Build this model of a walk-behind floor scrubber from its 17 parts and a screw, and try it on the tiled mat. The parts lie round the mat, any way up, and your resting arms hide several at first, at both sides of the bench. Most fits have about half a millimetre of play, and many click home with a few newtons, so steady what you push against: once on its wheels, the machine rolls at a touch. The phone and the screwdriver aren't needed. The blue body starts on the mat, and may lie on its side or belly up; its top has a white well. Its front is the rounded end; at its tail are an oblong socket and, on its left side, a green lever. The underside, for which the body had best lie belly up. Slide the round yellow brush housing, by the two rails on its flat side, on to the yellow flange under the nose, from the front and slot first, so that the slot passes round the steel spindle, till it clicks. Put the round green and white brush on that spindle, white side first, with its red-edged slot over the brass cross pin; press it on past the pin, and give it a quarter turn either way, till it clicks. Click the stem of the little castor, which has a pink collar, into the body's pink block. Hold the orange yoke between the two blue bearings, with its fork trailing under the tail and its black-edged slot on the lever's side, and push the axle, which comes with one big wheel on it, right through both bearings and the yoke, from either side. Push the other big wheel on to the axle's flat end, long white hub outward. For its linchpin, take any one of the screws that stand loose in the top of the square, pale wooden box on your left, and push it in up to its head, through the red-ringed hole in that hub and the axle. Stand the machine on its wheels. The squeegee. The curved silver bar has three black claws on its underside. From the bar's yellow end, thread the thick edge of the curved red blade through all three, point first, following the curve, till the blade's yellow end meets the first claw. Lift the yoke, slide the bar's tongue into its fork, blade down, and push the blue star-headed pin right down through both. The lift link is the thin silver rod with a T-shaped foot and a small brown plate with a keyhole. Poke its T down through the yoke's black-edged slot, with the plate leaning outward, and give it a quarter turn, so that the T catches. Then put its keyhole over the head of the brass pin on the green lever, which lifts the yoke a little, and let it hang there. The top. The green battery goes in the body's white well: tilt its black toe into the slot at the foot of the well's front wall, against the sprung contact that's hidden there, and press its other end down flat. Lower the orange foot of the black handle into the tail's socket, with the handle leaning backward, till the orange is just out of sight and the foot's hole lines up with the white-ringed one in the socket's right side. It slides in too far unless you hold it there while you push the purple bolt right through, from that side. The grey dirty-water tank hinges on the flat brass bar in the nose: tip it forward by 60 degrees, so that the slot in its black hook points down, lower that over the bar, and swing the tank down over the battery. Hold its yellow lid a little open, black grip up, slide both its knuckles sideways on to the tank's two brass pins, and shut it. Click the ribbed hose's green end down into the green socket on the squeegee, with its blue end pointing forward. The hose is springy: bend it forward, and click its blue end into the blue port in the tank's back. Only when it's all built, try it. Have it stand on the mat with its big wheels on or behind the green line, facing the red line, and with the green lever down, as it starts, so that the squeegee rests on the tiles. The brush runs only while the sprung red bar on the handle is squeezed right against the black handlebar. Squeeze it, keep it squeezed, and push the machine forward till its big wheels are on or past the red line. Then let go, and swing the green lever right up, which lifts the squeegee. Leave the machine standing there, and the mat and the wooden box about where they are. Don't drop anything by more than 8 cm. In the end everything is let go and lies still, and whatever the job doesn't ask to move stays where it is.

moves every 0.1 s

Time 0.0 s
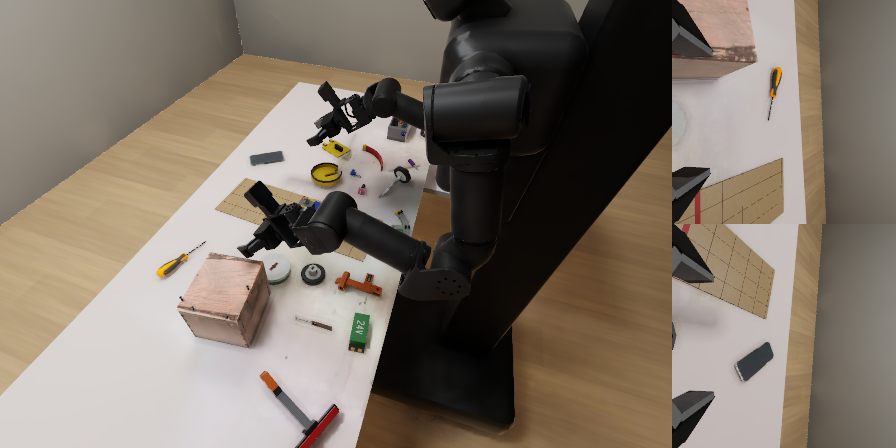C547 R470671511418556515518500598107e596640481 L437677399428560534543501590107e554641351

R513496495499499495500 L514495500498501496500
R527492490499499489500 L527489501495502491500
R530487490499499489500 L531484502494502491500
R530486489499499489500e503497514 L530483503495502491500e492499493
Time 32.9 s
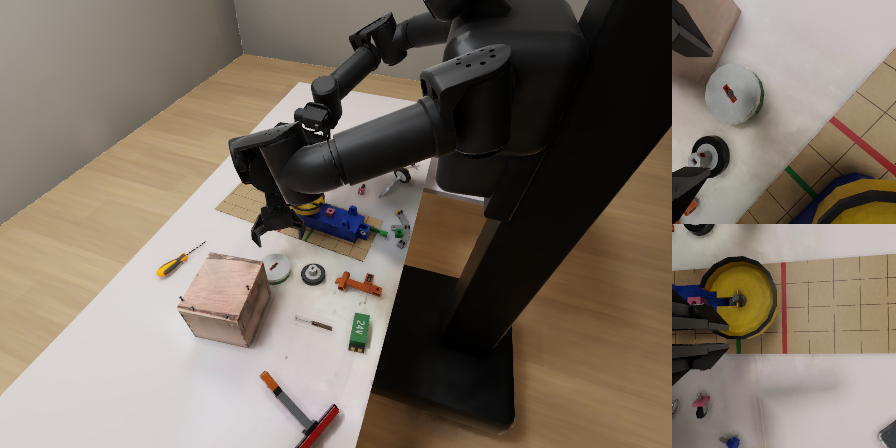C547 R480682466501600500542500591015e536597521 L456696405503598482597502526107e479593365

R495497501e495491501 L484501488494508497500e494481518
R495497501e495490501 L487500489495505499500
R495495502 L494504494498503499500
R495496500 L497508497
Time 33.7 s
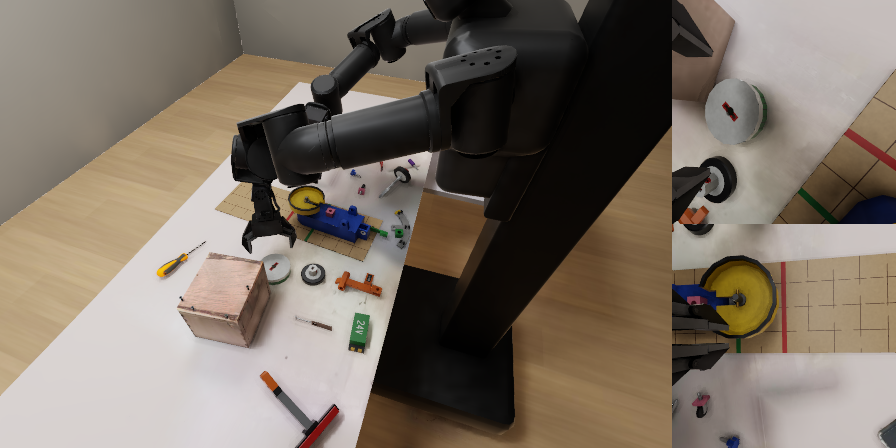C547 R480682466501600500542500591015e535595522 L450700401504597475598501518107e478590372

R495497500 L501508498
R495496500e495492500 L501506499499502499500
R495496500e495492500 L502504499
R494496501 L502502500
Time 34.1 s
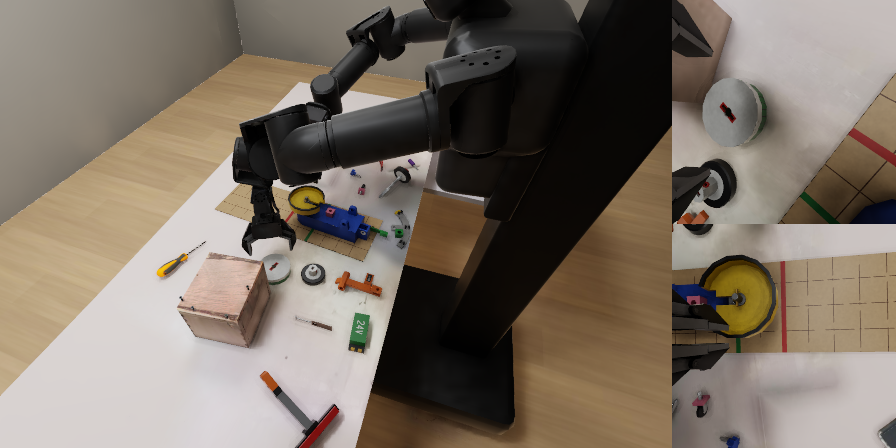C547 R480682466501600500543500590015e535594522 L450702400504597474599500516107e478591373

R495497500
R495496500
R495496500
R495496500
R495497500
R495497500
R496497500
R496497500
R496497500
R497498500
R497498500
R497498500
R498498500
R498498500
R498499500
R498499500
R498499500
R498499500
R498499500
R498499500
R498499500
hold
L500514496
L500527493
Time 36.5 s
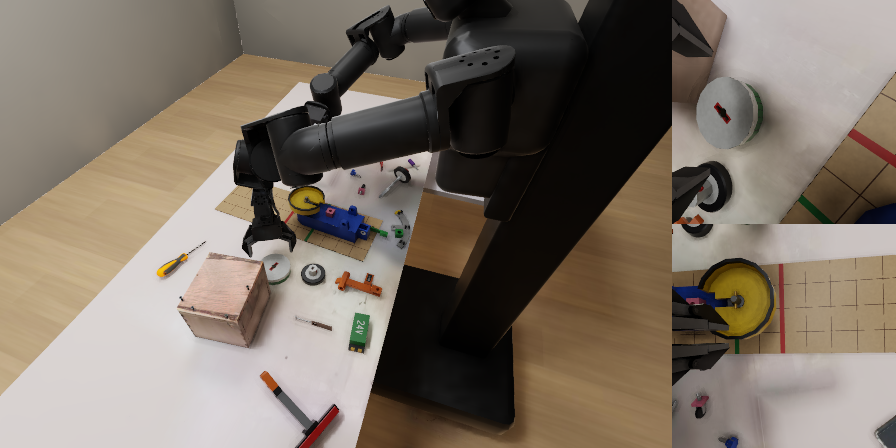C547 R479682466500600500543500590015e534593522 L450705400504597475599500516107e479593374

L503528490
L502523492
L501519494
L501517495
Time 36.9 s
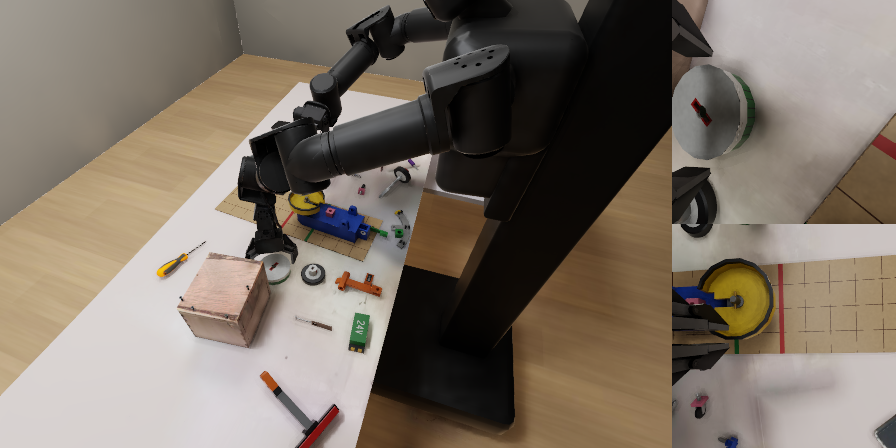C547 R478682466500600500543500590015e534593522 L451715397504597474599500516107e482599375

L501509497
L501503498
L499500499500499500460
L499500500500499500460
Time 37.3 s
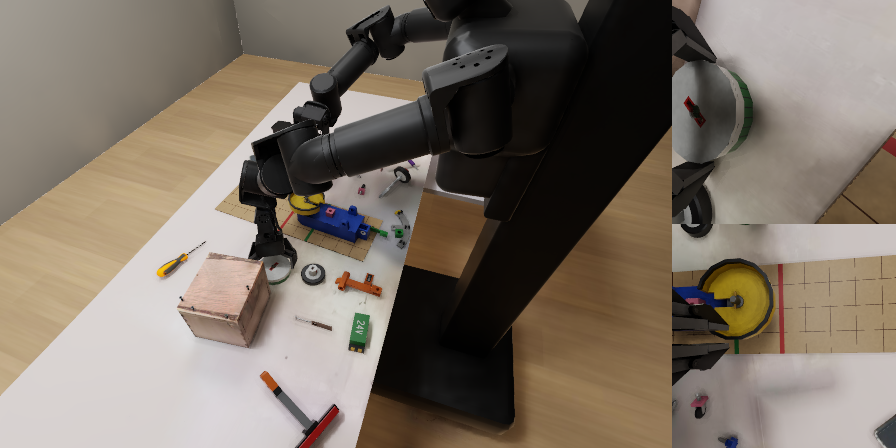C547 R478682466500600500543500590015e534593522 L451716397505596474599500516097e482600376

L500500500500500500460
L501500500500500500460
L501500500500500500460
L501500500500500500460
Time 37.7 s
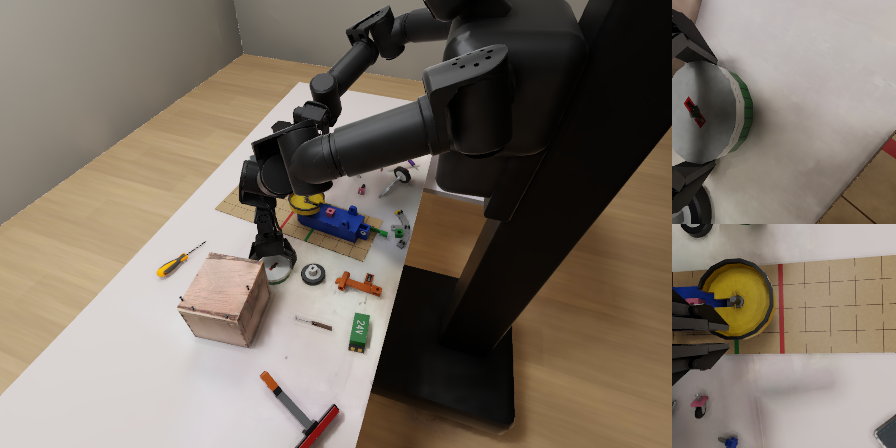C547 R478682466500600500543500590015e534593522 L451716397504596474599500516096e482600376

L501494500
L501488500
L497473501e492487484
L497462501e490481479
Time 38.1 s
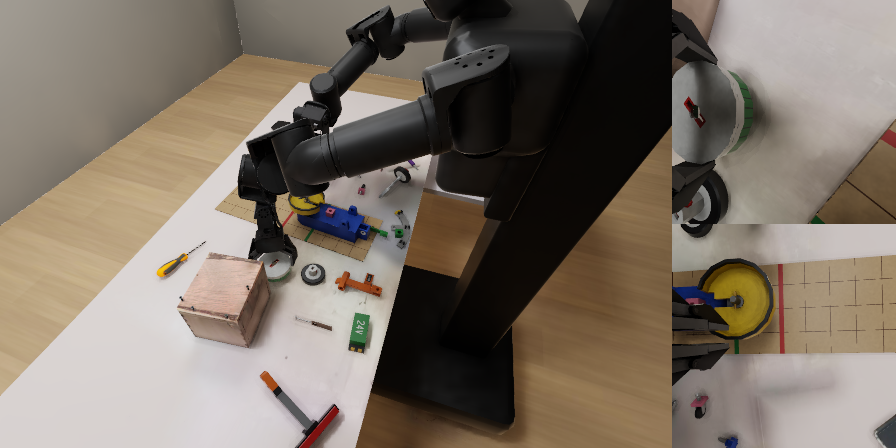C547 R478682466500600500543500590015e534593522 L452709396505596473599500516096e481597372

L497474504
L497490503
hold
L499499499
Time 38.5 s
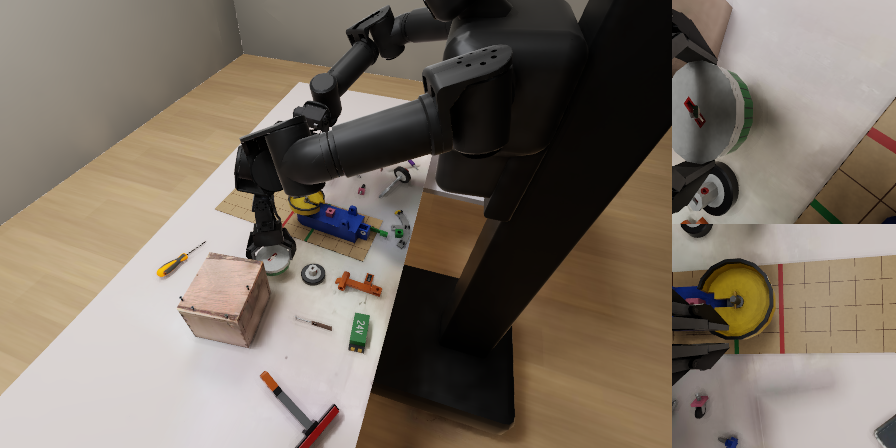C547 R478682466500600500543500590015e534593522 L451705397505596474599500516096e479594368

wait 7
L505493509508501499490
L511487518516501497490
L513484521519501497490
L514485522519502497490
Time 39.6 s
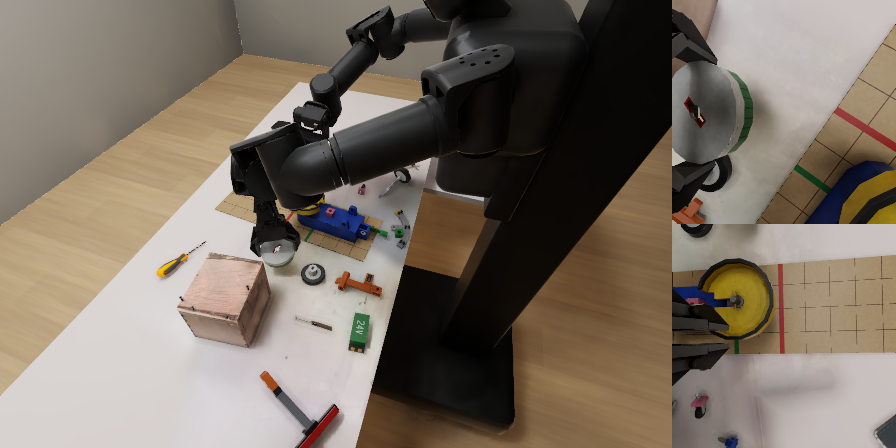C547 R478682466500600500543500590015e534593522 L456700403508600495599493514096e478590356

L515485522519502497490
L515484521519502497490
L515484521519502497490
L514485520519502497490
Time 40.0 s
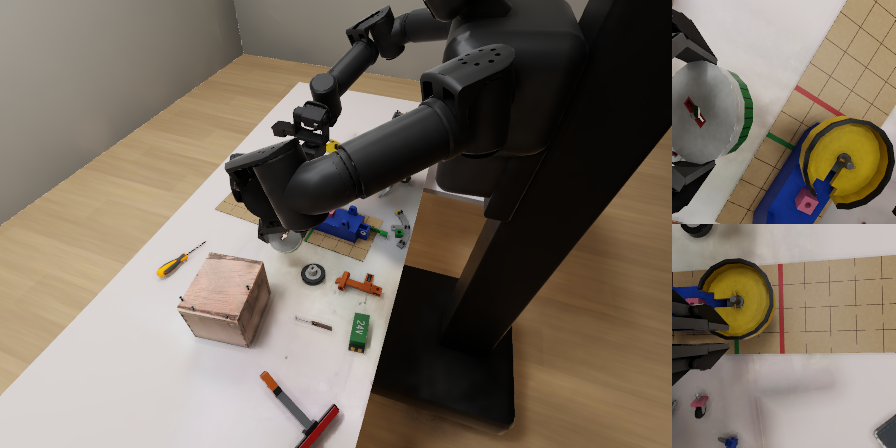C547 R478682466500600500543500590015e534593522 L461694413512597523599486508096e481588343

L516486520519502496490
Re497495500 L517487519519502496490
Re497494500 L516487520519502497490e514510476
L516487519518501497490e515512479
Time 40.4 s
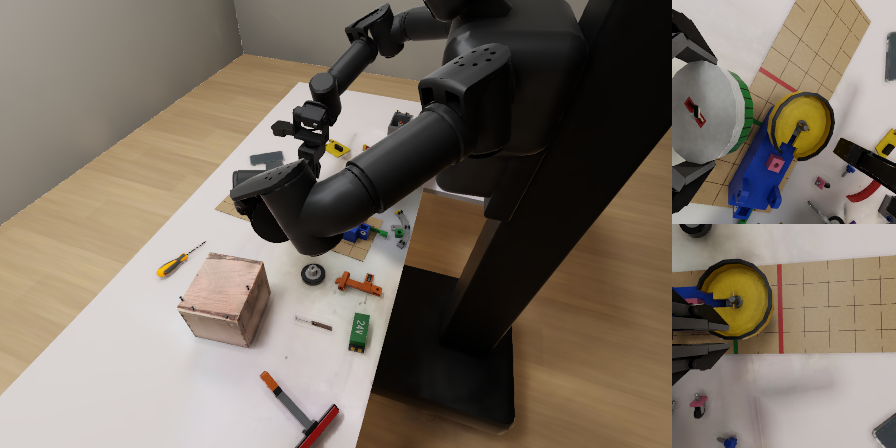C547 R478682466500600500543500590015e534592522 L467687422517586549598480501096e486590333

L518486520519501496490
R502500499 L517486519519502496490
R507492498492500502540 L517487518518502496490
R512484498484500505540 L516487518518502497490
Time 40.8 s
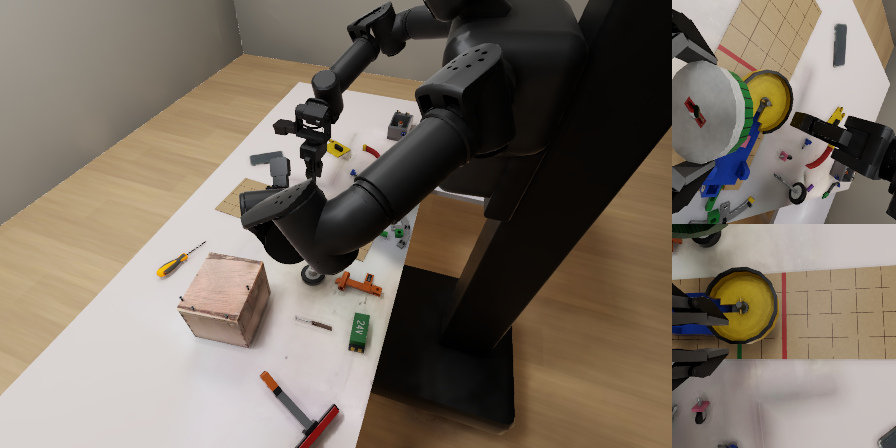C547 R479679465497600491542509590036e537591525 L474680431522567570597476492096e490594328

R514481503482502505540 L516488518518502497490
R514481502482502505540 L516488518518502496490
R514480501482501505540 L516488518518502496490
R515481501483501505536 L517488519518502497490
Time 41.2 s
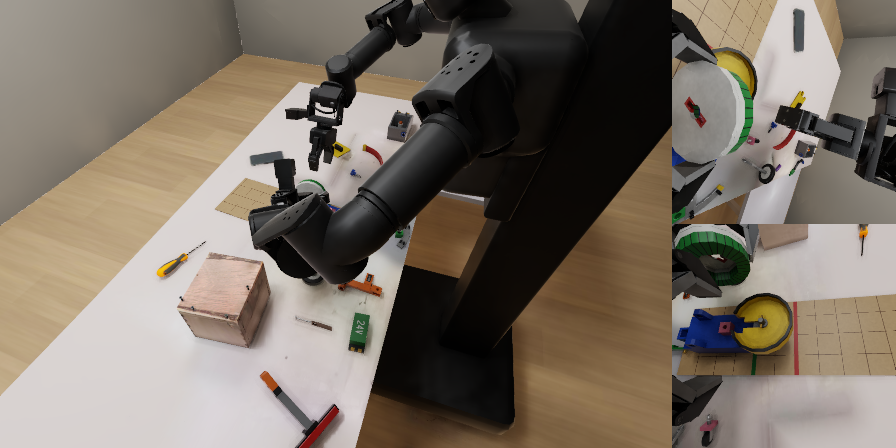C547 R485671464489593464542537583091e550588536 L479674439527545585595476482096e494600328

R515481501482501505521 L517488519519501496490
R515481502482501505509 L517487519519502496490
R514482503483502505500 L517488519518502496490
R514482502483502505500 L516487519518502496490e514529515
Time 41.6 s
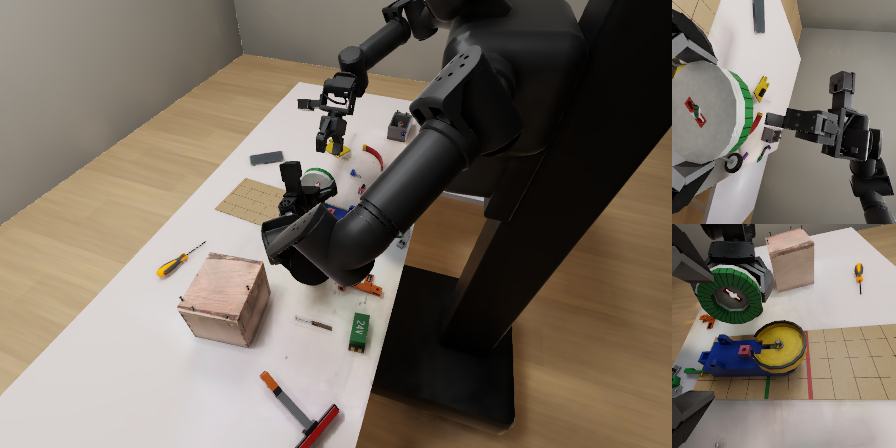C547 R490662464481578441539562569107e563586542 L486667447531518593594477473096e497610333

R515482502483501505500 L517488519518502496490e516530518
R515482502483501505500e528500506 L516487519519501497490
R514482502483501505500e526501505 L516487519519501496490
R514482502482502505500 L516488519518501496490
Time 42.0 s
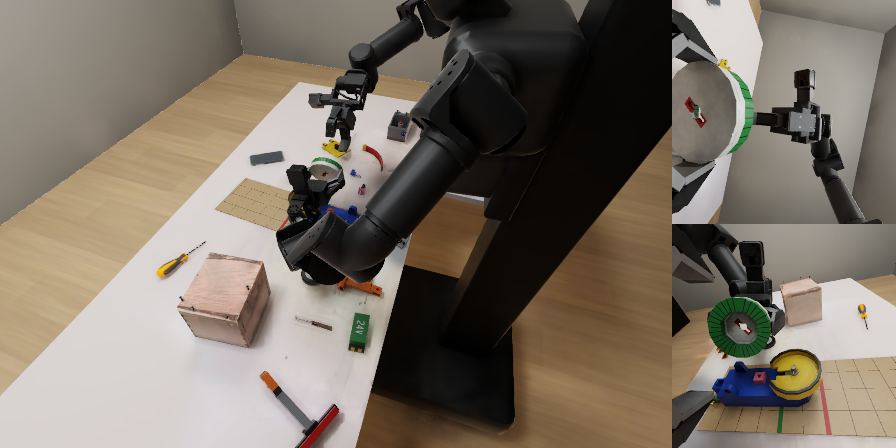C547 R495653463474557422533581548107e573585544 L492660455534490594592482465096e503621342

R508492504491502502500 L512492515513501497490
R504502504 L508495509508501498490
L505496506506500499490
L505496505505500499490
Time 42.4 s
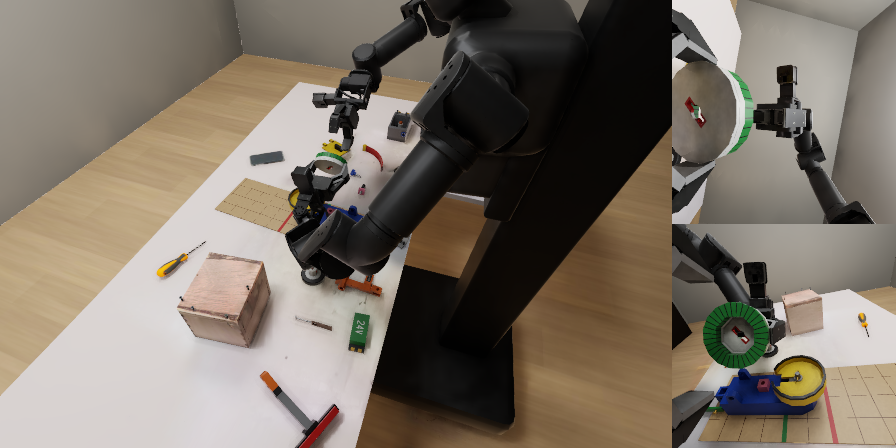C547 R497652464473553420533583544107e575585545 L495657459534478591591484462096e506626349

L505497505505501499490
L505497505505501499490
L505497505505500499490
L504498503503500500490
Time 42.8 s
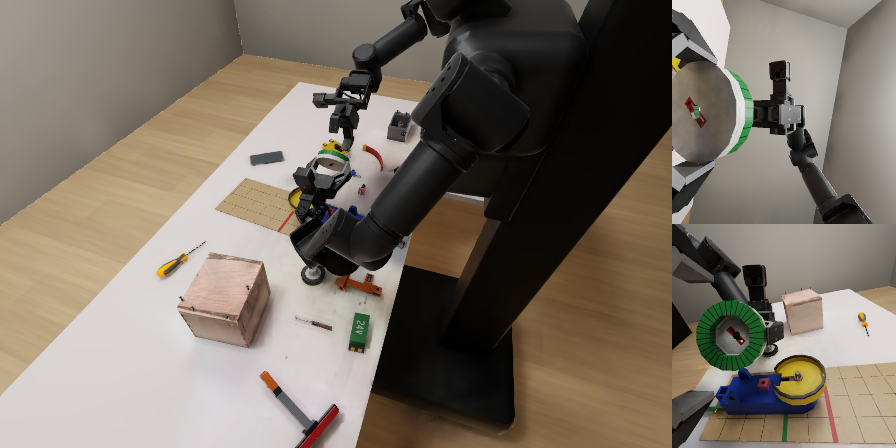C547 R497652464473553420533583544107e575585545 L496656461534471589591486460096e508629353

L502500501
hold
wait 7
R497505492
R495509485
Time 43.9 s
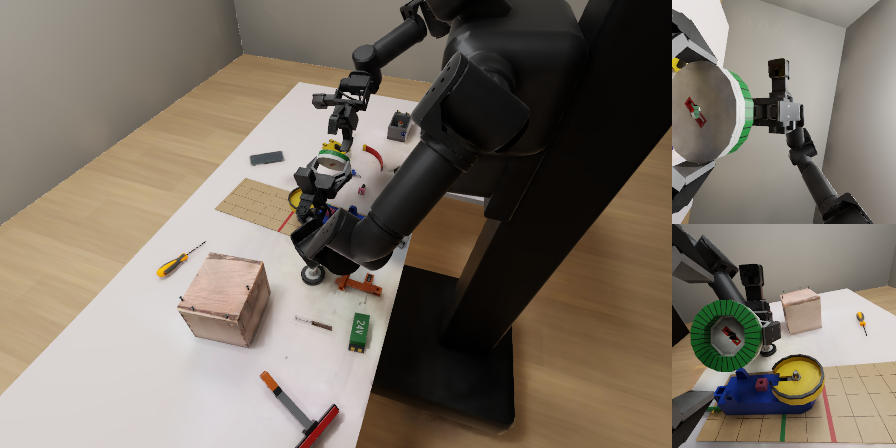C547 R496653462472554420533583545107e575586544 L496656461535471589591486460096e508629353

R496510482498499500500
R497509486
R497508490
R498506491
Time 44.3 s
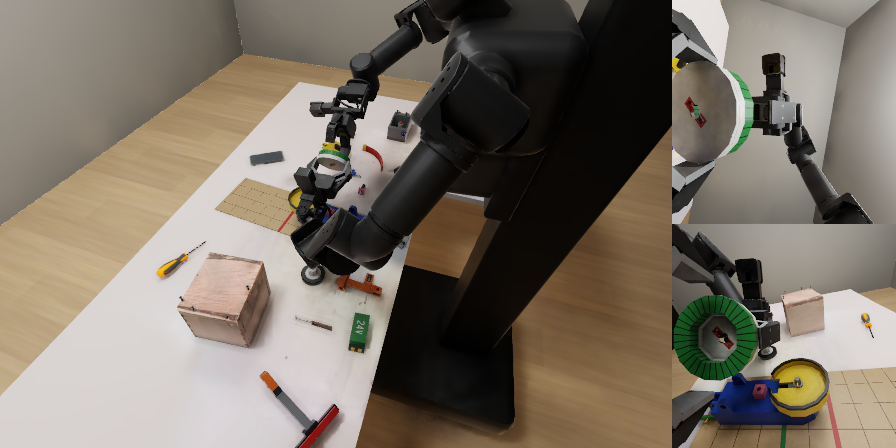C547 R494656457472552419532584543107e571589543 L496656461535471589591486460096e508629353

R498505493
R498504494
R498505494
R499505494
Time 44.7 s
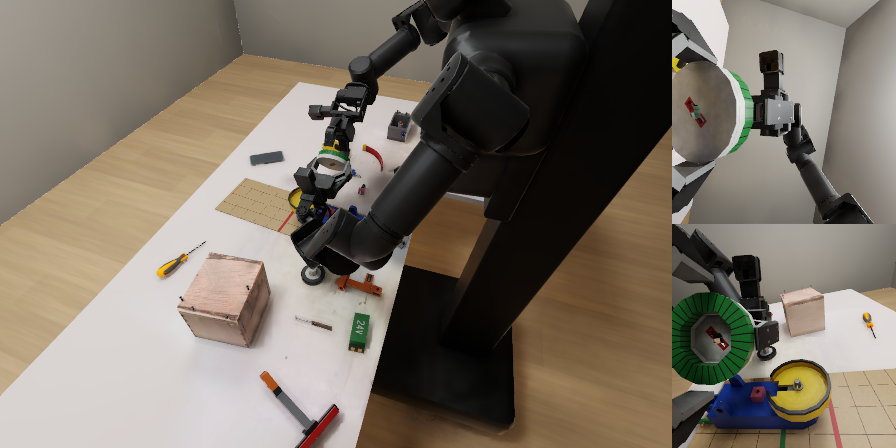C547 R494657455472552419532584543107e570591542 L496656461535471589591486460096e508629353

R499505494
R499503496
R500502498
R500501499500500500460
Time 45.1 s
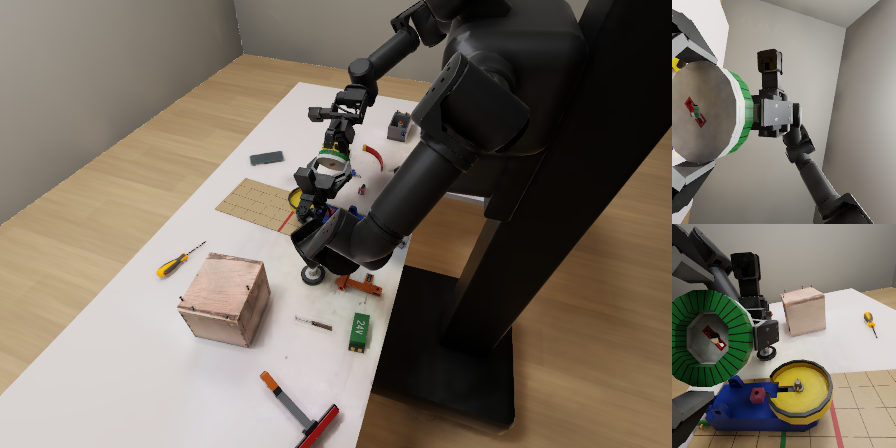C547 R493658454472552419532584543103e569591542 L496656461535471589591486460096e508629353

R500501499500500500460
R500501499500500500460
R500500499500500500460
R500500499500500500460
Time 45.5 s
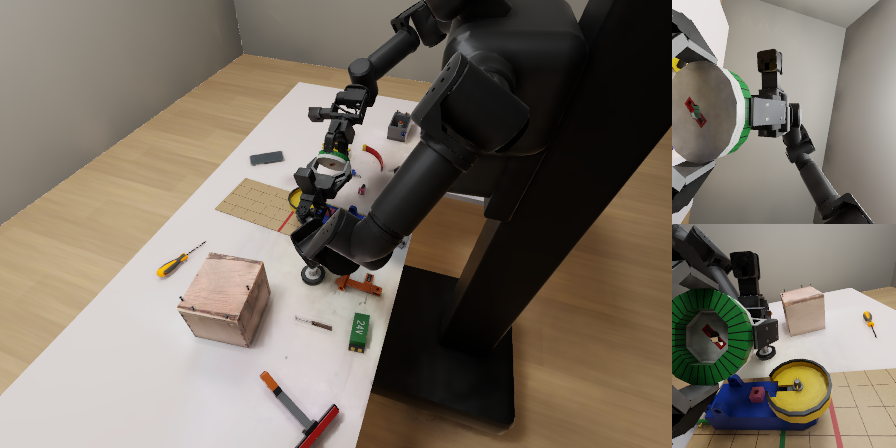C547 R493658454472553420532584544096e569591542 L496656461535471589591486460096e508629353

R500500499500500500460
hold
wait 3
L500500500500500500514
L500500500500500500512
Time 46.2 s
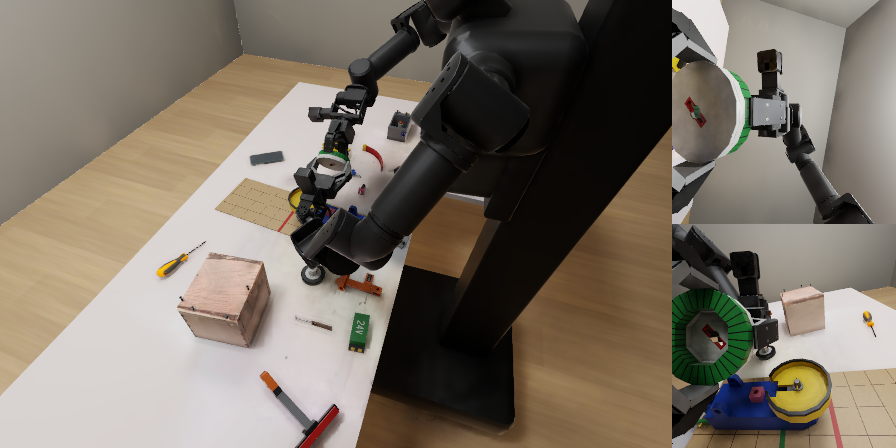C547 R493659454472553420533584544096e569591542 L496656461535471589591486460100e508629353

L500500500500500500510
hold
hold
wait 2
L497503492
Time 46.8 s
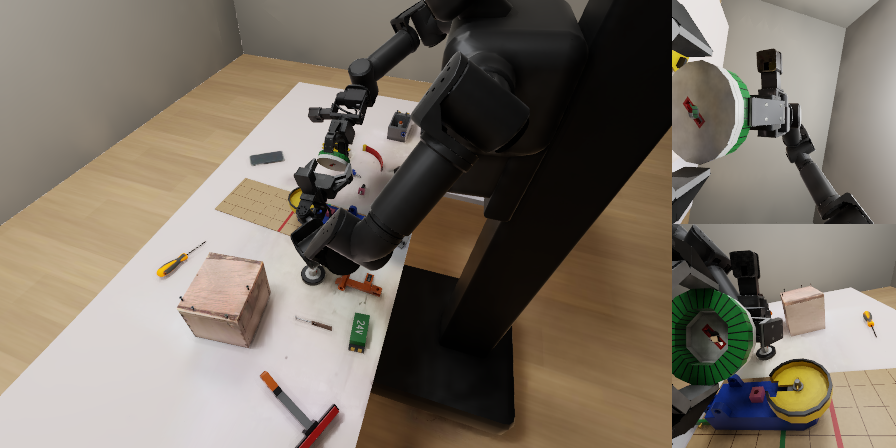C547 R493659454472553420533584544096e569591542 L496656460535471589591486460107e508629353

L494505484
L490507479
L490508478
L490508477
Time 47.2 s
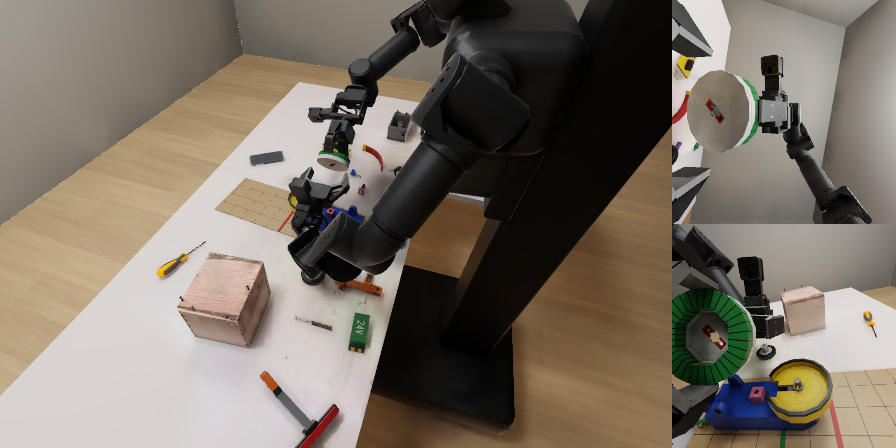C547 R493659454472553420533584544096e569591542 L494659452535471589590486460107e509628350

L489508477
L491500479498502507493
L494492481495504514493
L493486482494505517495
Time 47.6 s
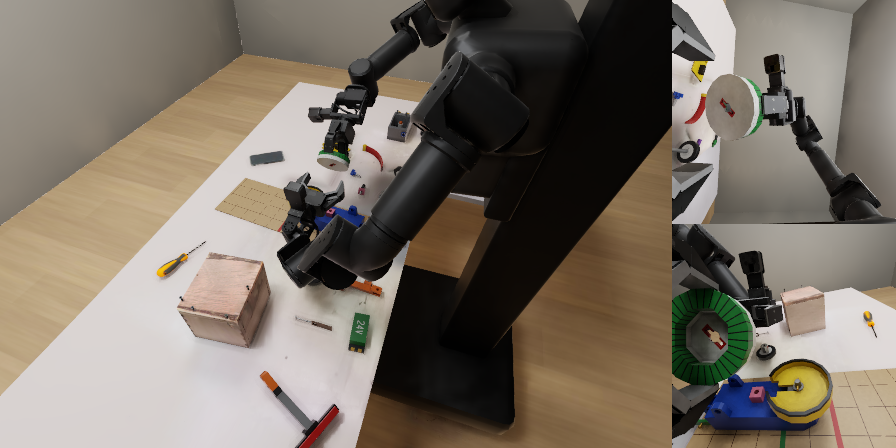C547 R493659454472553420532584544096e569591542 L491658444542480589590496456101e506624344

L495485483494506518500
L495485483494506518500
L494485483495506517500e490478478
L494486483495506517500e493479479
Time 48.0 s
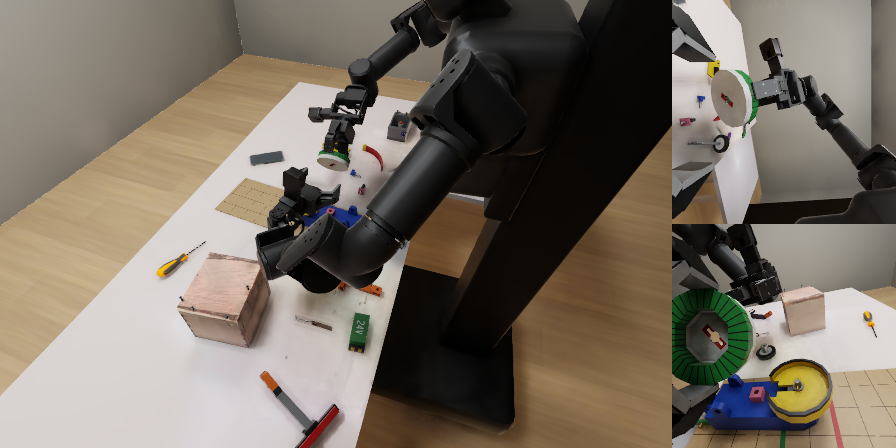C547 R493659454472553420532584544096e569591542 L490654436553501585584514447100e500614334

L493485483495505517500
L492484483494505517500
L493484483494506517500
L494485485495506518500
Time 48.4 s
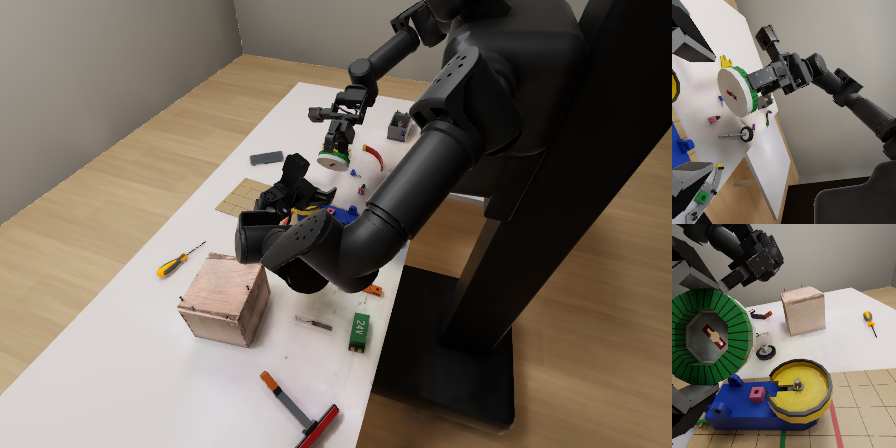C547 R493659454472553420532584544096e569591542 L489649429558522579573529438100e497604326

L494486485495506518500
L495489489495505517500
L497492492494505517500
L499495496494506517500
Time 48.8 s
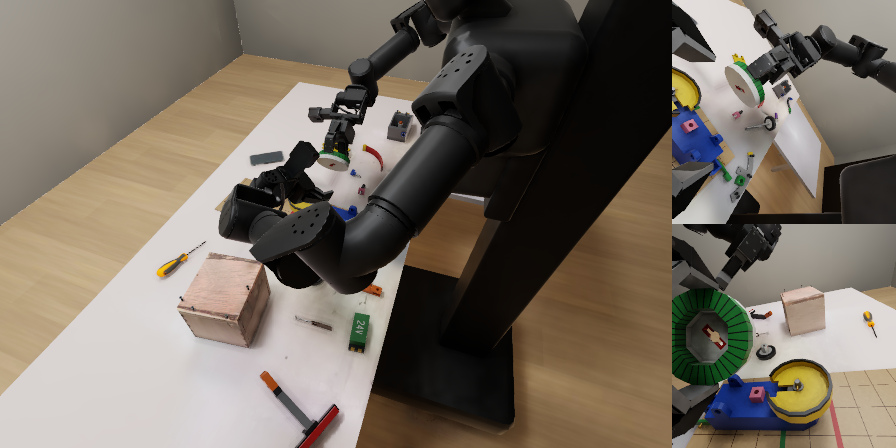C547 R493659454472553420532584544096e569591542 L488647424556544571559539429100e496596321

L499496499495506518500
L500496500495506518500
L500496499495506517500
L500497500495506517500
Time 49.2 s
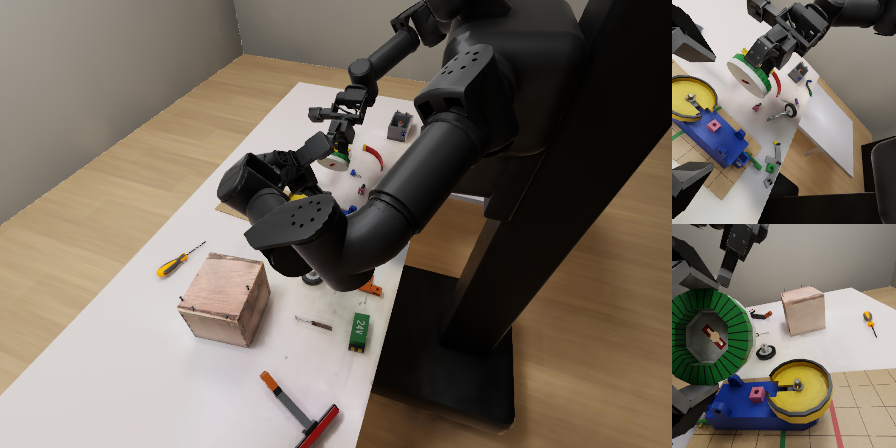C547 R493659454472553420532584544096e569591542 L488647424548563561541546421100e496591319

L501498500495506517500
L501497499495506517500
L501497499494506517500
L501497499494506517500
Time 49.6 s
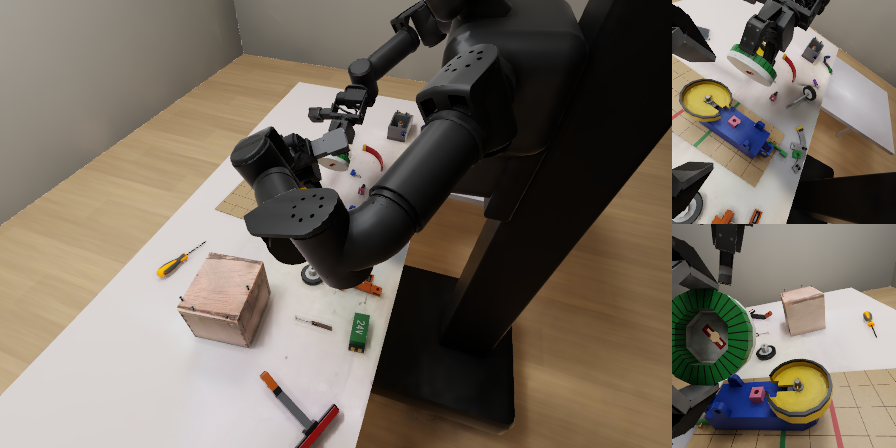C547 R493659454472553420532584544096e569591542 L488647423535578551522546414100e495588318

L502497500495507517500e501499499
L501498499495507518500e501500500
L502499500495506517500
R495506500505504496490 L503499500494506516500
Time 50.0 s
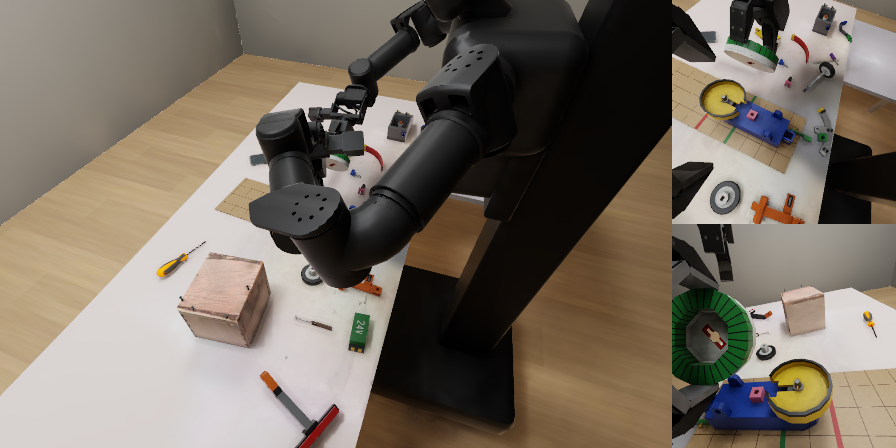C547 R493659454472555421534583545096e568592542 L488647422517590541502541409100e495588318

R491511500510508492490 L503500500494506516500
R491511496510508491490 L503501500495507517500
R491512496510509490490 L503502500495507517500
R490512497511509490490 L504502500494506516500
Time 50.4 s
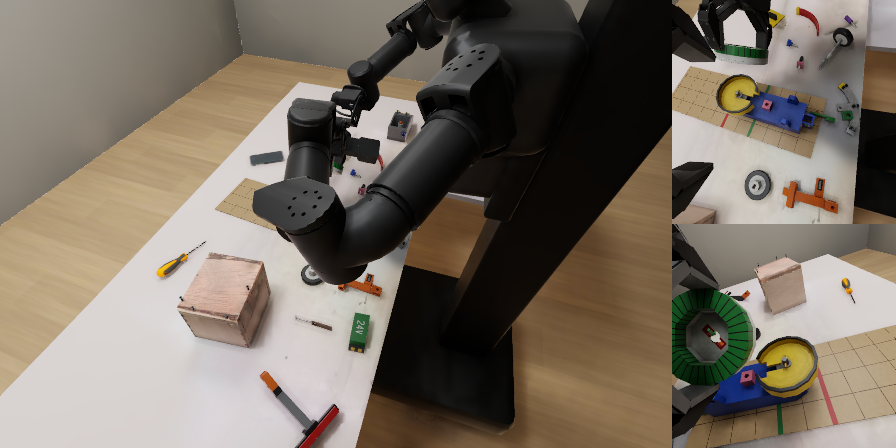C547 R488665454471571436552568551096e565593540 L488648422497595532484531406100e494588320

R491511497511508491490 L504502500494506516500
R490511497511509491490 L504502500495507516500
R490512497511509491490 L504502500495507516500
R491511496511508491490 L504503499494506516500
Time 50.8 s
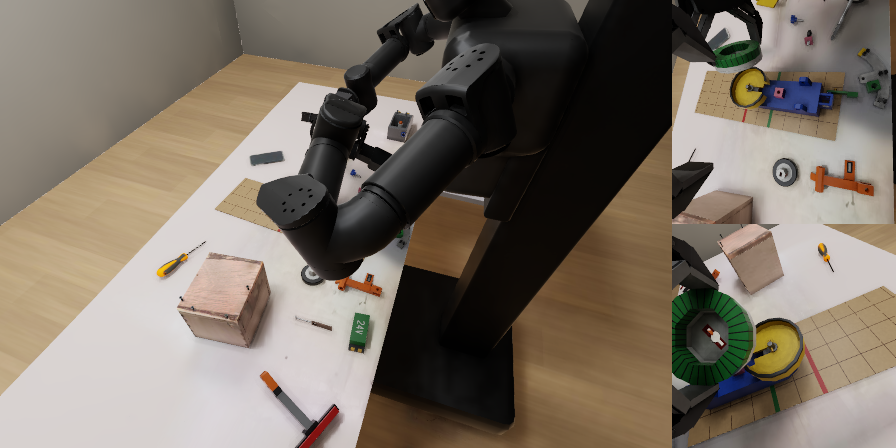C547 R483670454474584453568550553096e558597536 L488649421475593525469517406100e492591323

R491512497511509490490e481516483 L505504499494506516500
R490512496511509491490e480518480 L507509502494506515500
R489513497511509491490 L507513504494506514500
R489512498511509491490 L509523508496504508500
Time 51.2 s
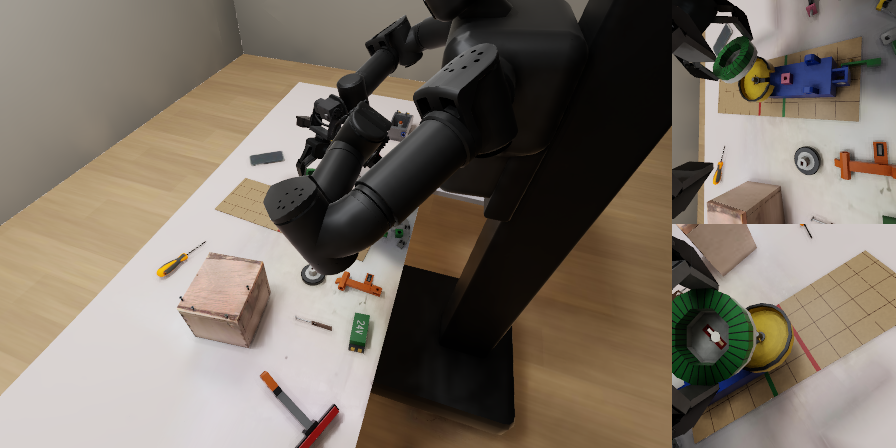C547 R479675454482594472581530550096e548602528 L490653423456587521460501408100e490597330

R488512499511510491490 L509531511498502503500
R489513499512510491490 L508534512
R489513499512509491490 L508533513
R488513499511509491490 L507533513
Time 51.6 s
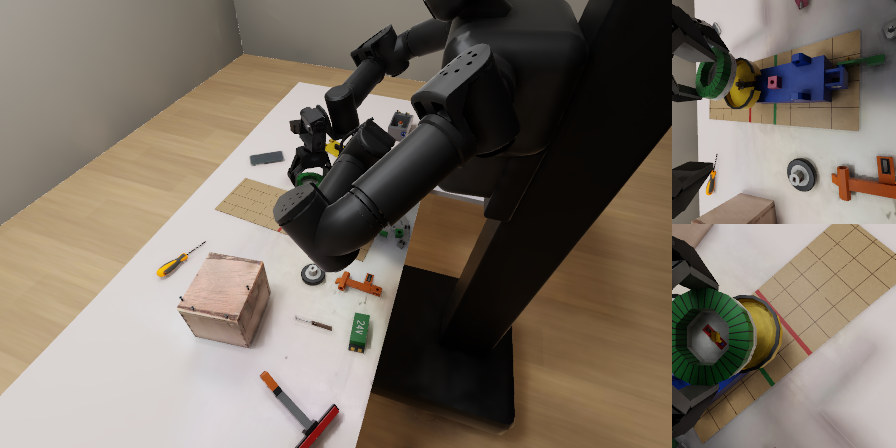C547 R475681454493599490591510541096e537605517 L492665428454587520459500409100e491605337

R487514501512509491490 L507533512
R492520500508506494490 L507533512
R497525500503502498490 L507533513
R502519503 L506533513
